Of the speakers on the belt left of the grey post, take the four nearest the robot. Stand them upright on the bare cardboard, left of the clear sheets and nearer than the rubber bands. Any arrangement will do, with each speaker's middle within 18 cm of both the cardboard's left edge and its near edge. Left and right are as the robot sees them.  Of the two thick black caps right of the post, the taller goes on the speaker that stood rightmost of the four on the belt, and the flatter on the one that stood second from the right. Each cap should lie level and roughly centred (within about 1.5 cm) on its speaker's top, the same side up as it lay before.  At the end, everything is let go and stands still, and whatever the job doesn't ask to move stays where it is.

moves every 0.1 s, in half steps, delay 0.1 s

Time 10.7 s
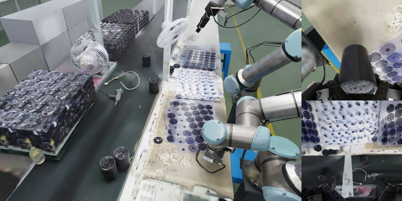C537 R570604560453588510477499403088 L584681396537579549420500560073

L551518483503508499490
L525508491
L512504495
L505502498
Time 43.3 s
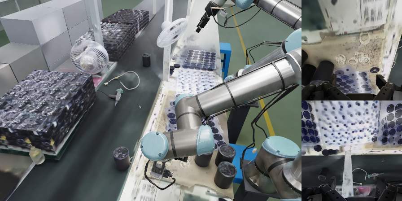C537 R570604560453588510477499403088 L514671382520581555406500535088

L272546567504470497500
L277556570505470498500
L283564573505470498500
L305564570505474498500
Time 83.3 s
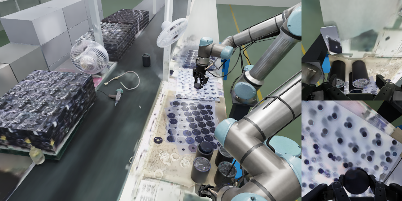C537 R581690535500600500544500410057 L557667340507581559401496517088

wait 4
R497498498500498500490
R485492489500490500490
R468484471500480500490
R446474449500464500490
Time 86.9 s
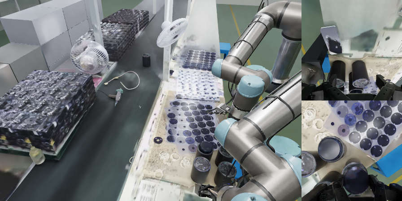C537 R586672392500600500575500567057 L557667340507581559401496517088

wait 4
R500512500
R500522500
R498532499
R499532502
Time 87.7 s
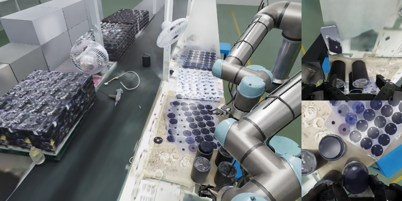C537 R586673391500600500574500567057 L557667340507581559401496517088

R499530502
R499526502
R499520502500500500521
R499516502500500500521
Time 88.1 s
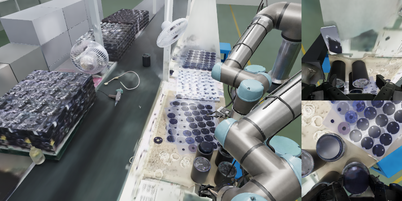C537 R586676391500600500574500567057 L557667340507581559401496517088

R499510502500500500521
R499506502500500500521
R501492503500500500510
R501480503
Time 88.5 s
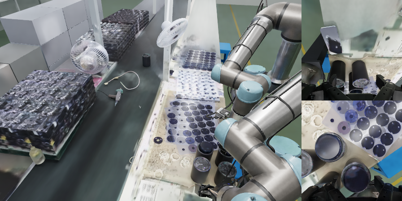C537 R586677391500600500574500567077 L557667340507581559401496517088

R501468503
R499456502
R498450499
R498452499
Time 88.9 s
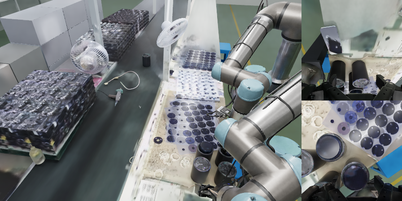C537 R586674391500600500574500567077 L557667340507581559401496517088

R498462499
R498474499
R500482500
R499490502
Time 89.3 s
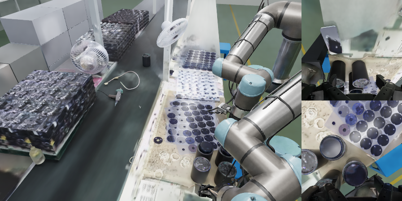C537 R586670391500600500574500567077 L557667340507581559401496517088

R499494502
hold
hold
hold
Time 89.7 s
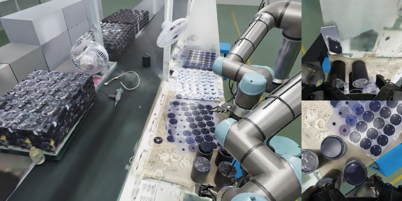C537 R586669391500600500574500567077 L557667340507581559401496517088

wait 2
R494466524
R482388582
R479316640
R481332629
R489338627
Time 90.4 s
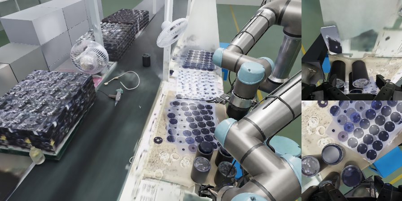C537 R583653403500600500574500567077 L557667340507581559401496517088

R497390588
R500430557
R501460531
R501480514
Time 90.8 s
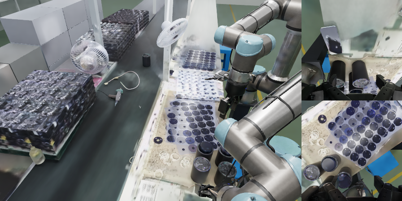C537 R583642412500600500574500567077 L557667340507581559401496517088

R501490507
R501494503
hold
hold
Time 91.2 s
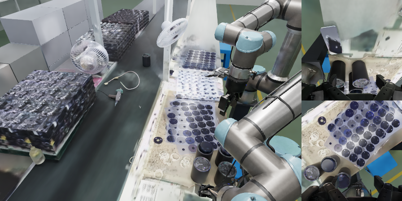C537 R583641413500600500574500567077 L557667340507581559401496517088

hold
hold
hold
hold
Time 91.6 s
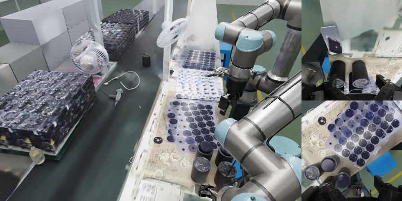C537 R583641412500600500574500567077 L557667340507581559401496517088

hold
hold
hold
hold
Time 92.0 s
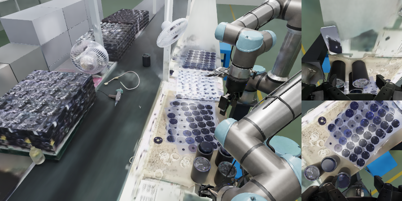C537 R583641412500600500574500567077 L557667340507581559401496517088

hold
hold
hold
hold
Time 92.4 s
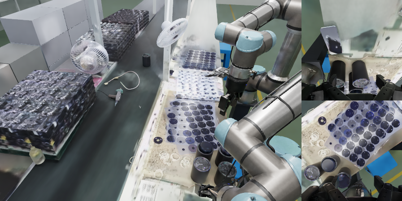C537 R583641412500600500574500567077 L557667340507581559401496517088

done
